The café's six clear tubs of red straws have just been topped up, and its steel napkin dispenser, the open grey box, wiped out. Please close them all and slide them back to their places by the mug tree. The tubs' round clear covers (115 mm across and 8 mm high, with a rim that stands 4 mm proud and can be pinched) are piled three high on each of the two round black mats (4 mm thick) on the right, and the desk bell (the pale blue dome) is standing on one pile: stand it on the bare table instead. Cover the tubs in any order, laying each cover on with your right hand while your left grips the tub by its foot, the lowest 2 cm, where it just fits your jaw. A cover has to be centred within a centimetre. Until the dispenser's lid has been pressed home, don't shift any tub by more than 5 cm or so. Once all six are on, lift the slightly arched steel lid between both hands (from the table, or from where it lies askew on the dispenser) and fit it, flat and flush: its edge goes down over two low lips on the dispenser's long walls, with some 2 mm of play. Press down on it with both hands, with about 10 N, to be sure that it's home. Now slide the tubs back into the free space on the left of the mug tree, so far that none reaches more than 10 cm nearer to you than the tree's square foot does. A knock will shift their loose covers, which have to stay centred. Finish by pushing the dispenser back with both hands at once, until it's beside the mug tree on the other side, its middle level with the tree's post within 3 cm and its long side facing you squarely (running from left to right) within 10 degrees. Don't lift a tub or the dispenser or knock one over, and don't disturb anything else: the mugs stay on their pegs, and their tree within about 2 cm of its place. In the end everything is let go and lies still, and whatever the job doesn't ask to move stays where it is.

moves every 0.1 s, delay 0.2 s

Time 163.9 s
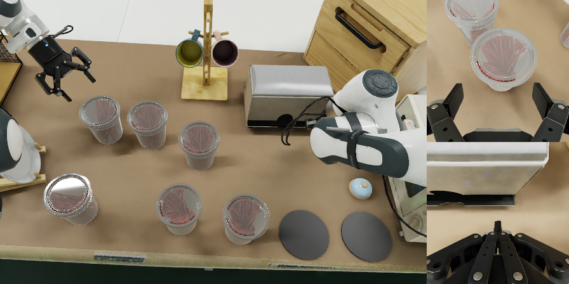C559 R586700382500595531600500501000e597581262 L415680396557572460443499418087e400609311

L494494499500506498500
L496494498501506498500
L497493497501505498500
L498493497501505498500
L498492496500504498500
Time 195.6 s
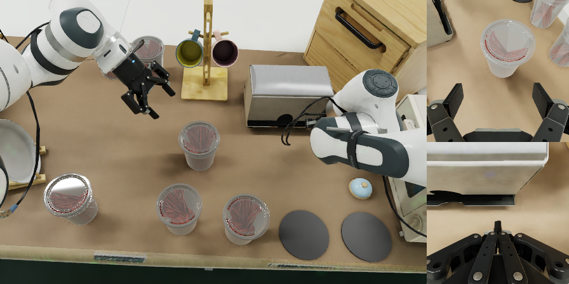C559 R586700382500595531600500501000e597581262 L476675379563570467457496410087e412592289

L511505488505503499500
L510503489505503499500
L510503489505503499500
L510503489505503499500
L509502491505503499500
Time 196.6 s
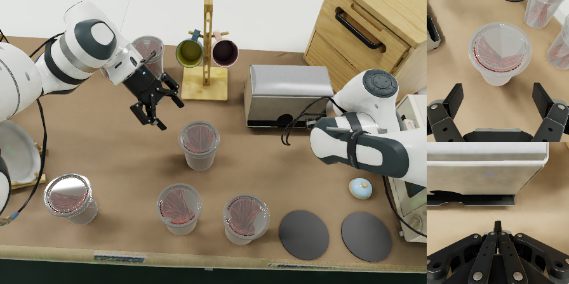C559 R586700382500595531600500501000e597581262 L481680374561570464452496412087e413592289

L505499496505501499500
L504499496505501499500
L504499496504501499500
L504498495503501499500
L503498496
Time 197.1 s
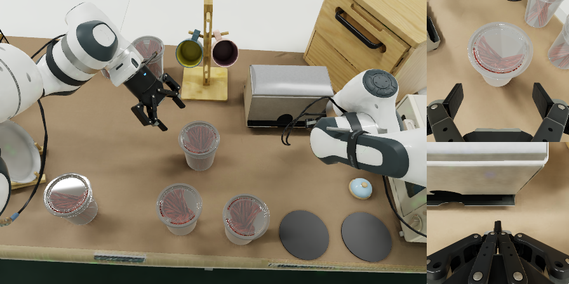C559 R586700382500595531600500501000e597581262 L482680373561570464452498412087e413592288

L501498498
hold
hold
hold
L500500502
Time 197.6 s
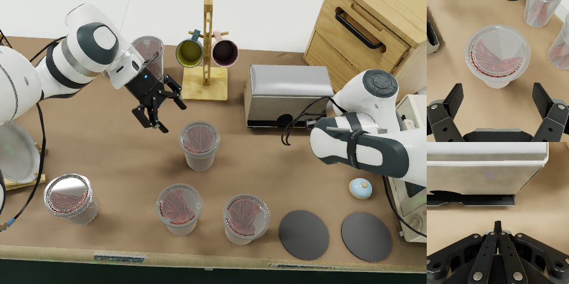C559 R586700382500595531600500501000e597581262 L483680372561571466451500413087e413591286

L500500502
L501500502
L501500502
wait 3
L502504501
L502508500
L504517499
L506524499
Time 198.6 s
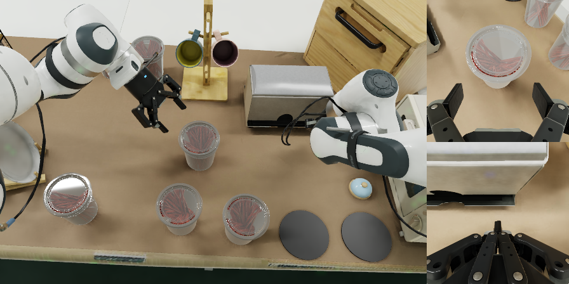C559 R586700382500595531600500501000e597581262 L483680372562571466451500413087e413591286

L509535497
L512542496
L513547494
L511538495
L512535495
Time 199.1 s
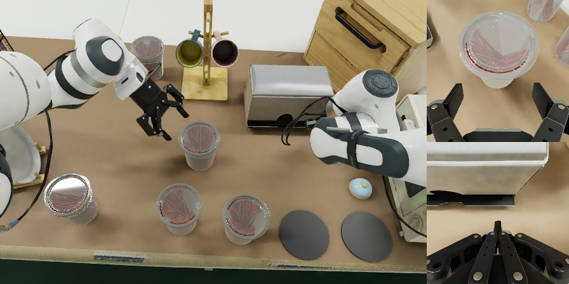C559 R586700382500595531600500501000e597581262 L484688371562570465451500413087e414592289

L512532496
L514531495
L515531494
L517528493
L518524492
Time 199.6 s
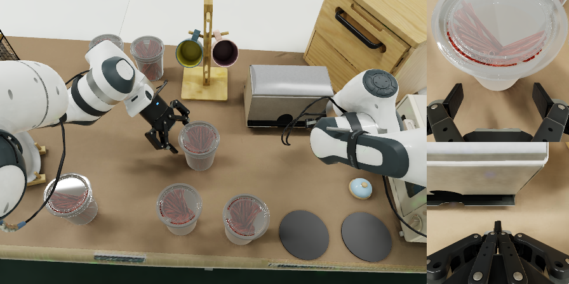C559 R586700382500595531600500501000e597581262 L488703369562570465451500413087e416595294

L518520492
L518517492
L515514493
L513512495
L509508497
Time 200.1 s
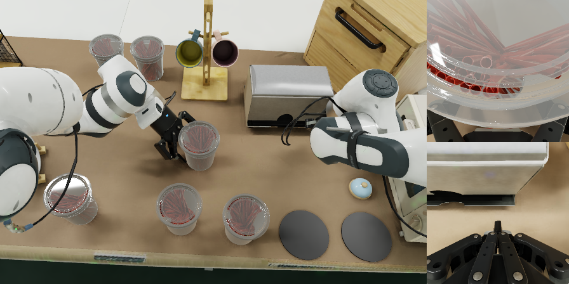C559 R586700382500595531600500501000e597581262 L494712366562570465451500413087e418598296

L506506498
L505503498
L505502498
L506501498
L507501497
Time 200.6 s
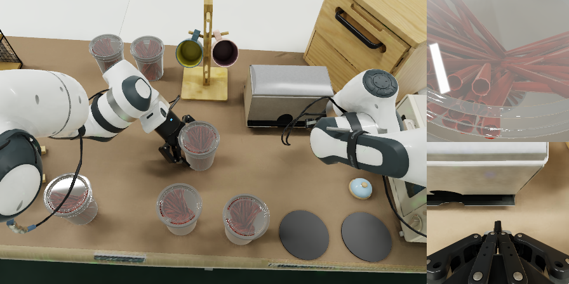C559 R586700382500595531600500501000e597581262 L496714365562570465451499413087e419598297

L507502497
L507502497
L506502497
L505501498
L504501498
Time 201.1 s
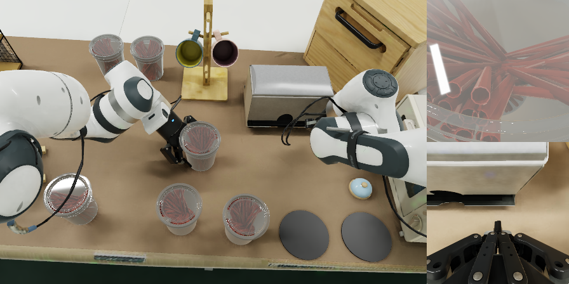C559 R586700382500595531600500501000e597581262 L498714364562570465451500413087e420598297

L503501499
L503501499501500501460
L503501499501500501460
L503501499501500501460
L501501499501500501460
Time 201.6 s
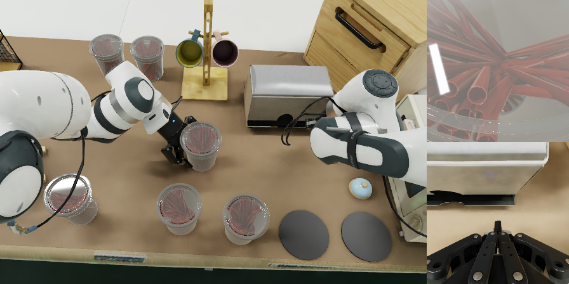C559 R586700382500595531600500501000e597581262 L498714364562570465451500413085e420598297

L497499499501499501460
L494498500500498501460
L488497500500496501490
L482496501500494501490
L475495501500491501490
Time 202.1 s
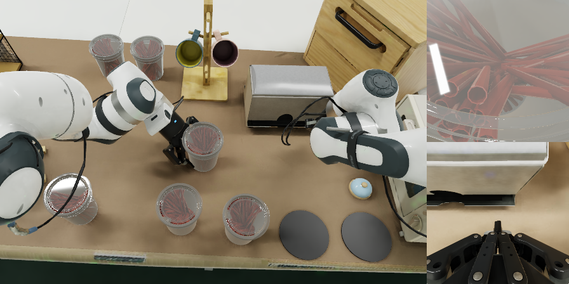C559 R586700382500595531600500501000e597581262 L499714364562570466451501413085e420598297

L469495501500490501490
L463495500500488501490
L459495500500486500490
L453495500500485500490
L449495499500484500490
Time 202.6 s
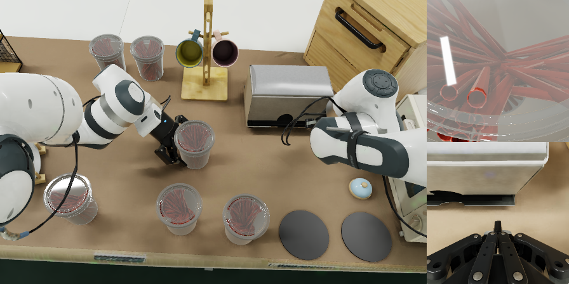C559 R586700382500595531600500501000e597581262 L492714366565571473462500408084e418595293

L446495499500484500490
L457495498500488500490
L458495499500489500490
L457494501500489499490
L454494504501488499490
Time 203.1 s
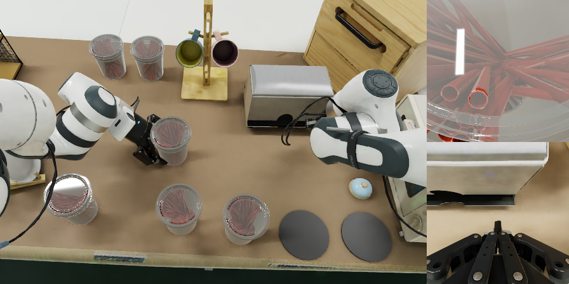C559 R586700382500595531600500501000e597581262 L475714368569571486481500402084e413591287

L462494502501490499490
L462494506501490499490
L462494511501489499490
L459494516501487499490
L468494512501490499490
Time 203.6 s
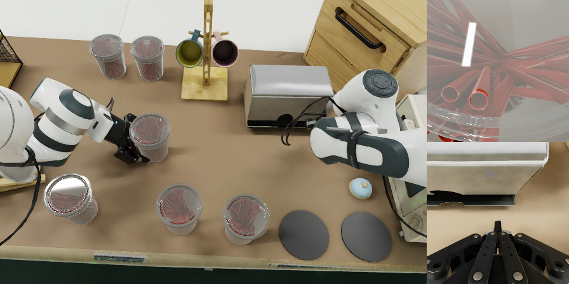C559 R586700382500595531600500501000e597581262 L460714371570572496495500400084e410589284

L471494513500490499490
L473494516500489499490
L471495519500487499490
L469496522500485499490
L468497523499484498490
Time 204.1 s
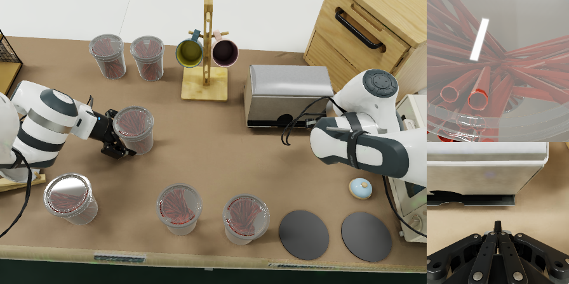C559 R586700382500595531600500501000e597581262 L448714377569572507509501400084e407589283

L469498523499483498490
L469500524499483498490
L469501525499482498490
L470500525498481498490
L469500526498479498490
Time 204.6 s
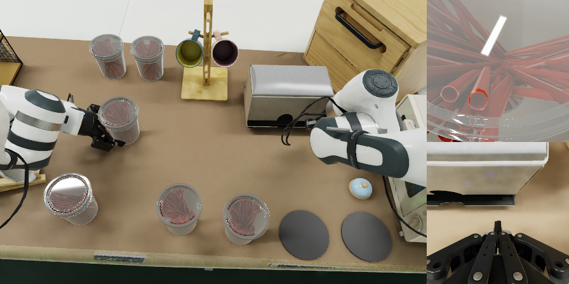C559 R586700382500595531600500501000e597581262 L437714386566571522529502404084e405589284

L469500527498477499490
L469500527499476498490
L469500527499475498490
L470500527499475498490
L470500528499474498490
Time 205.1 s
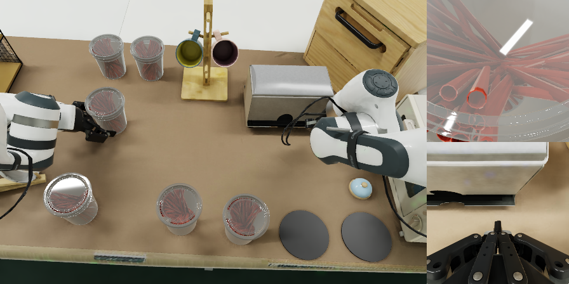C559 R586700382500595531600500501000e597581262 L426714394558571540555502416084e405589284

L471501529499474498490
L473501532499475498490
L474501533499476498490
L474501535500477498490
L473501536500479498490
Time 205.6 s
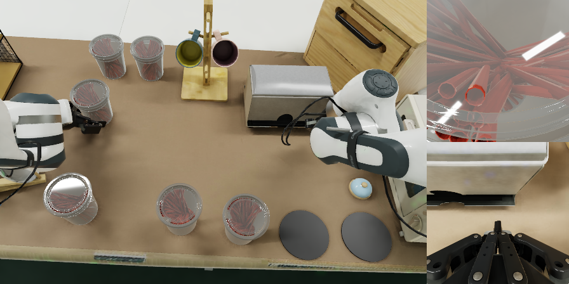C559 R586700382500595531600500501000e597581262 L414714402542571556579502439084e405590286

L470501539500481498490
L467500542500482498490
L463500545501483498490
L471500538501487498490
L470500540501490498490
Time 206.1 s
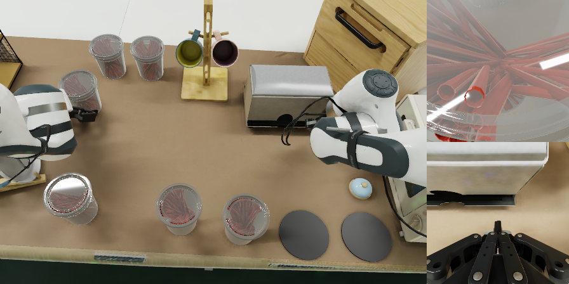C559 R586700382500595531600500501000e597581262 L403714411526572564592502460084e406593291

L468500542501492498490
L464500545501493499490
L470501539501495499490
L474501543501497499490
L477500548
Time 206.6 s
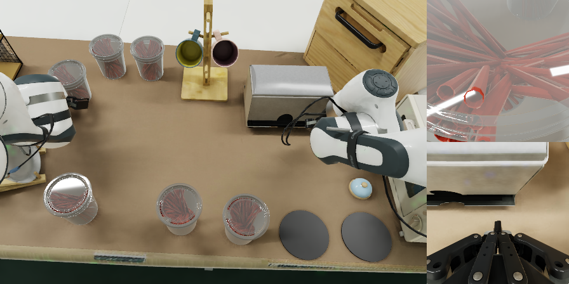C559 R586700382500595531600500501000e597581262 L394714420519572567596501471084e405597297

L478500554
L483501545
L487502544
L491502542
L494501536501501497490
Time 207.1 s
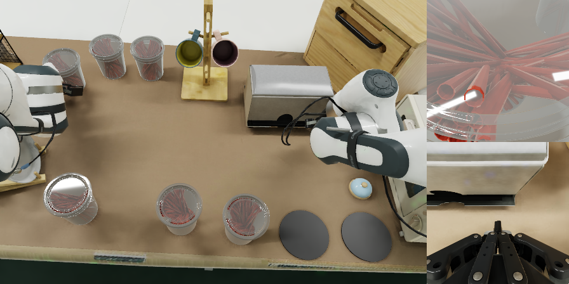C559 R586700382500595531600500501000e597581262 L386714434516572568597503474084e404603305

L496501534501501497490
L497501531500501497490
L498500529500501497490
L499500524500502497490
L500500522500502497490
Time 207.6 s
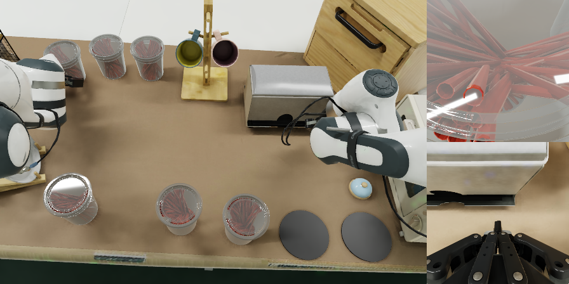C559 R586700382500595531600500501000e597581262 L385714443515572568597503475084e404609310

L501500520500502497490
L501500520500502497490
L501500519500502497490
L500500518500502497490
L500500517500502497490
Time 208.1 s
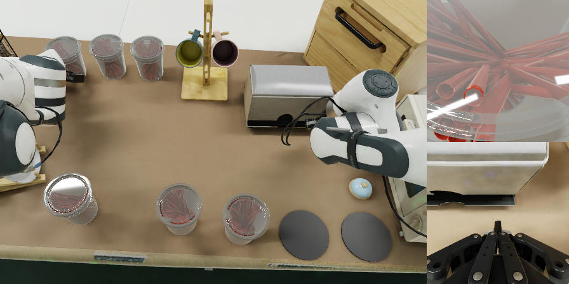C559 R586700382500595531600500501000e597581262 L385714448515571568597503475084e404611313

L500500515500502497490
L501501512499502497490
L501501510499502497490
L501500509499502497490
L501500508500502497490
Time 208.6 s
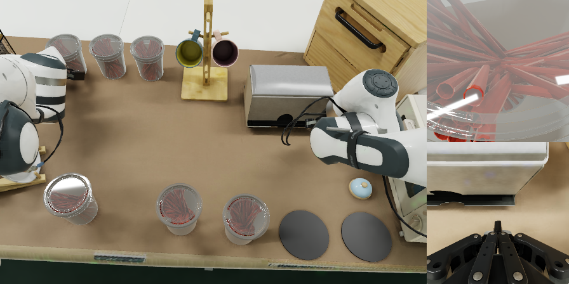C559 R586700382500595531600500501000e597581262 L384714450516571569597503475084e404613314

L501500508500502497490
L500500507
L500501505
L499501503
hold
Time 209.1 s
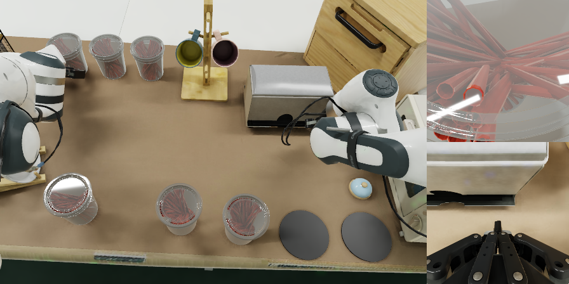C559 R586700382500595531600500501000e597581262 L385714452518571568596501474084e404614315

hold
hold
hold
hold
hold
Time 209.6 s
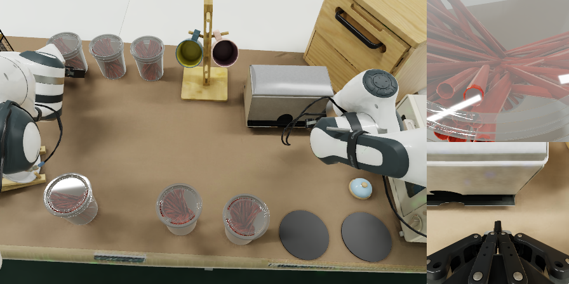C559 R586700382500595531600500501000e597581262 L385714453518571568596500474084e404615316

hold
hold
L502500499500500500514
L502500499
L502500499
L501500498
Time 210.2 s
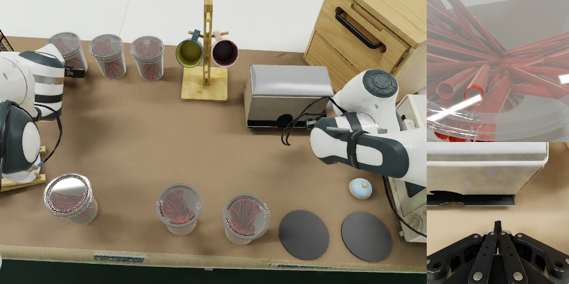C559 R586700382500595531600500501000e597581262 L384714453519571568596500474085e404615316

L499498497
L498496495
L497492491
L497489488
L497481482
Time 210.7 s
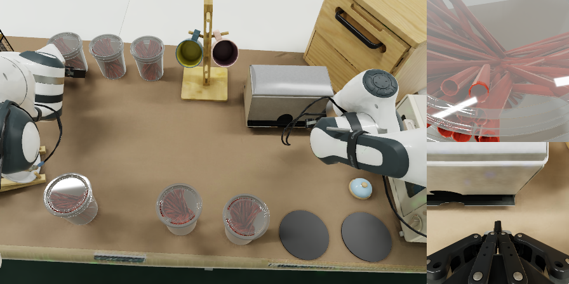C559 R586700382500595531600500501000e597581262 L385714453519571568596500474087e404615316

L496474477
L496464473
L496457470
L496449467
L498443466
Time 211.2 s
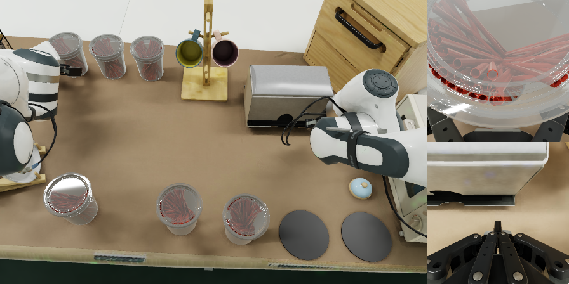C559 R586700382500595531600500501000e597581262 L384710450519570569596500474087e403611313

L502439462496500499500
L506437459493499500500
L512439452489499500500
L516442447486498500500
L521449440482497501500
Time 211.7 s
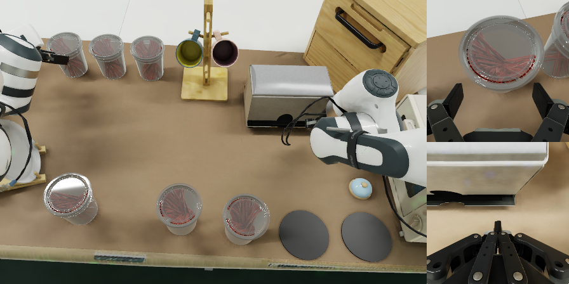C559 R586700382500595531600500501000e597581262 L381687442517573567596503473087e404598299

L524455435479497502500
L525464436479496501500
L524472439480496501500
L519481451484496501500
L518486453484497501500
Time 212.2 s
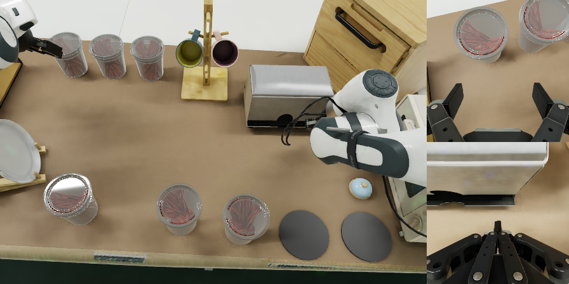C559 R586700382500595531600500501000e597581262 L387669424511587548596502474087e405588281

L519488454483497501500
L515491465487498501500
L516491467487498501500
L516492467487498501500
L519494465485498502500
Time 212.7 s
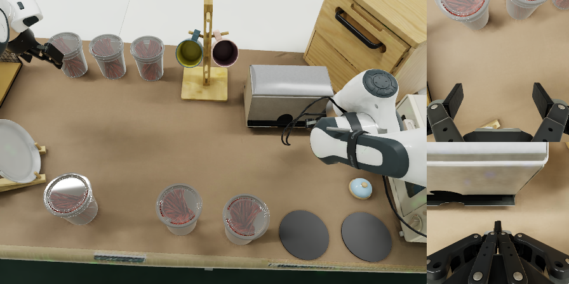C559 R586700382500595531600500501000e597581262 L392665408506596529597501476087e403585272

L521493464484498502500
L522493463484498502500
L521493463484498502500
L520493463484498503500
L520493464483498503500
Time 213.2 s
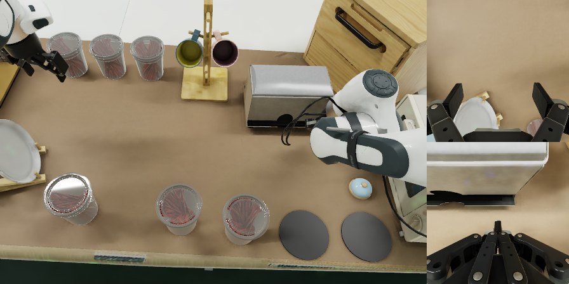C559 R586700382500595531600500501000e597581262 L397665396502599511597500477087e403584270

L521492464483498503500
L521493465483499502500
L521494466484499502500
L521495467484499503500
L520497468484499503500
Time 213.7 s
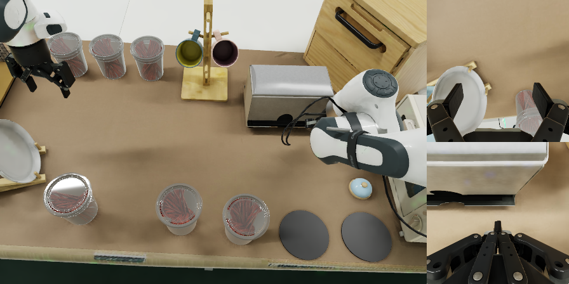C559 R586700382500595531600500501000e597581262 L404664379498599487598500480087e405584269

L520499469483499503500
L520503470483499503500
L520506471484499503500
L520509472484499502500
L520512472485499502500
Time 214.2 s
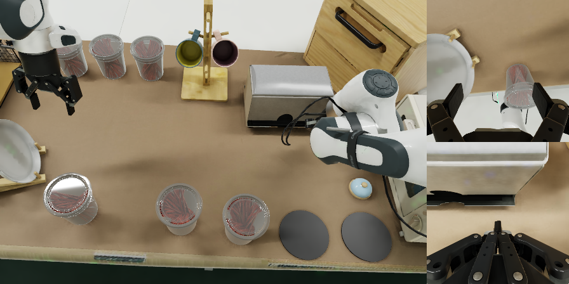C559 R586700382500595531600500501000e597581262 L409664365494594466598500482087e406584271

L520514472485500501500
L521517471485499501500
L523518469485499500500
L523518470486499500500
L520513478489499499500
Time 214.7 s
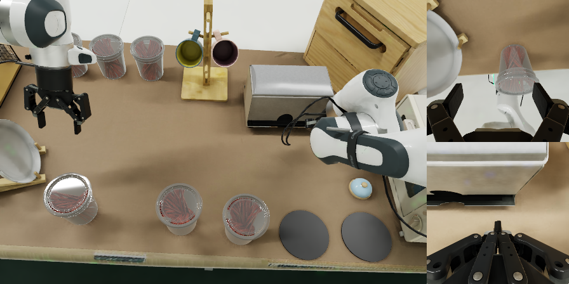C559 R586700382500595531600500501000e597581262 L413670353489585448598502482087e409586275

L519511480491499498500
L518509482492498498500
L518508482492498497500
L516506486494499497500
L515505488495499497500
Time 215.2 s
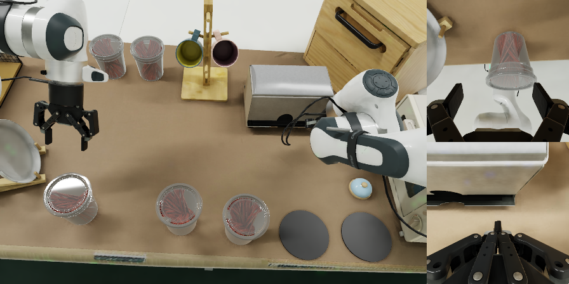C559 R586700382500595531600500501000e597581262 L417675345487577437599502483087e411587278

L515504489496499498500
L515504489496499498500
L515504489496499498500
L514502492496499497500
L514502492496499497500
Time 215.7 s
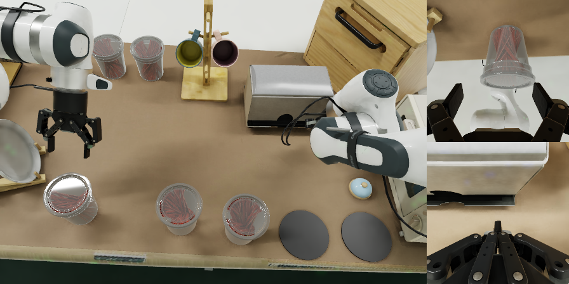C559 R586700382500595531600500501000e597581262 L418677342487573433599502483087e412587279

L514503492496499497500
L514502494497499497500
L513501495498499497500
L512500497499499497500
L511499497499499497500
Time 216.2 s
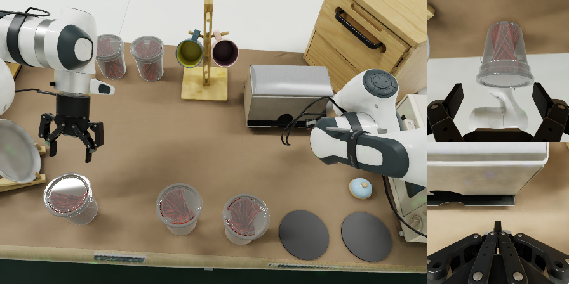C559 R586700382500595531600500501000e597581262 L419679339487570430599502484087e413588280

L511498497499499497500
L511498497499499497500
L509499498
L506499499
L502499500
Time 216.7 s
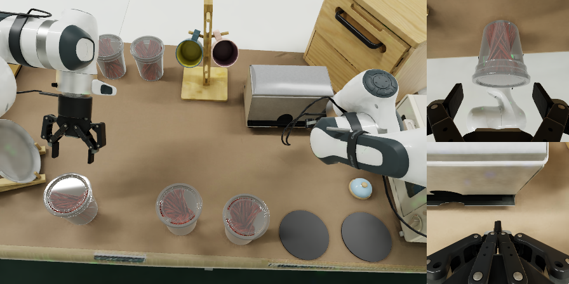C559 R586700382500595531600500501000e597581262 L421679339488570429599500484087e413588280

hold
hold
hold
hold
hold
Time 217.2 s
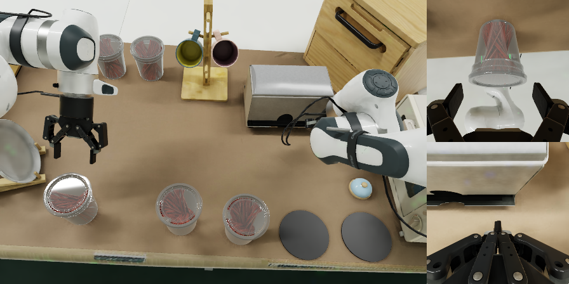C559 R586700382500595531600500501000e597581262 L422679338489570429599499485087e413588280

hold
L500503500
L499507499
L499516497
L499525495
L499539493
L499549491
L498554489
L499544491
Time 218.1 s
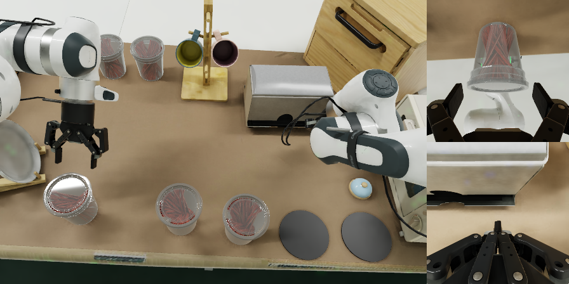C559 R586700382500595531600500501000e597581262 L421684337489569428599500485087e413588280

L499541491
L499539491503501499500
L499538489503501499500
L499537487503501499500
L499533485502501498500
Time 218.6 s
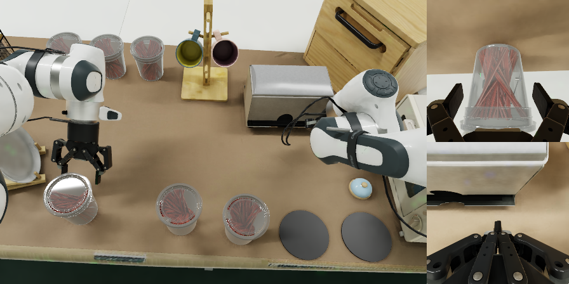C559 R586700382500595531600500501000e597581262 L421698333489568428599500485087e414589283

L499530484502501498500
L499526483503502498500
L499524483503502498500
L500520485503502498500
L500516487503502498500
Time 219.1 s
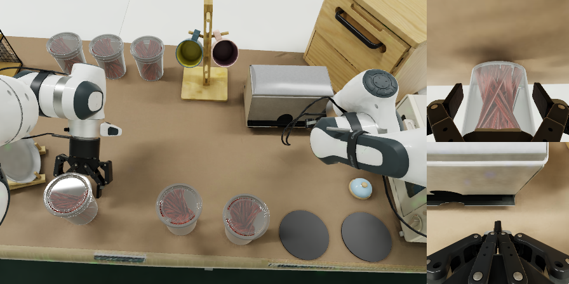C559 R586700382500595531600500501000e597581262 L419708327489568428599501486087e415589283

L500511491503502498500
L501507494504502498500
L501504496504502498500
L501503496504502498500
L501503495504502498500
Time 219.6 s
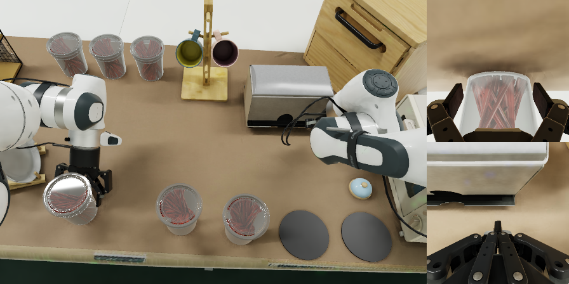C559 R586700382500595531600500501000e597581262 L419712323489568427599501486087e415589283

L500503495504502498500
L500503494504502498500
L500503494504502498500
L500503496504502499500
L500504497503502499500
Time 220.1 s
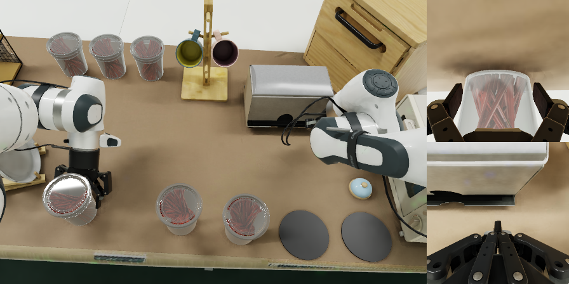C559 R586700382500595531600500501000e597581262 L419712322489568427599500486087e414589282

L500504498503502499500
L500504499503502499500
L500504499504502499460
L500502499503502499460
L499501499502501499460
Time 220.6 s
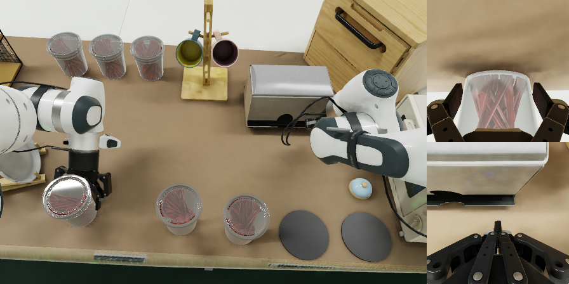C559 R586700382500595531600500501000e597581262 L419713321489568428599500486087e414588281

L498501499501501500460
L497502503501502500460
L496503506500503500490
L496502511500506500490
L496502517500509500490
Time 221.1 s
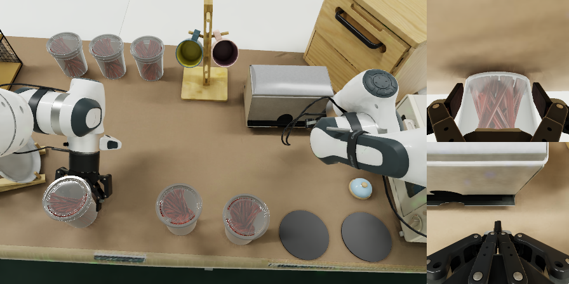C559 R586700382500595531600500501000e597581262 L420713321489570430599499484086e413587279

L497502525500512500490
L497502532499515501490
L498502538498518501490
L498503543498521502490
L497503545497523502490
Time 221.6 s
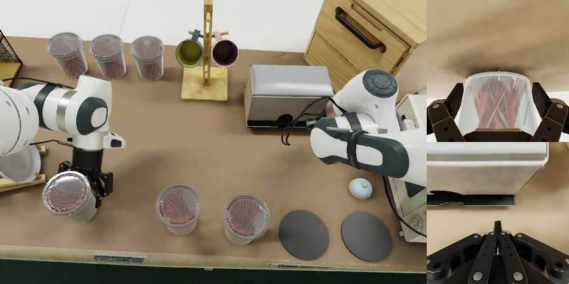C559 R586700382500595531600500501000e597581262 L419713325481572433596499472086e415588280

L496503546497524502490
L494503546496524502490
L492503546496524502490
L490503546496523502490
L488504545497523503490
